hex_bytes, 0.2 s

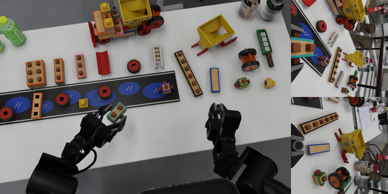R 241 1015 288, 6 49 87, 100 3 -9, 18. L -94 985 262, 56 42 71, 78 3 -63, 54. Camera 1113, 0 95 31, 100 0 0

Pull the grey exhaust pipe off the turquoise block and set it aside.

7B893586B73A7FC86CFFF800800800800800800E1E
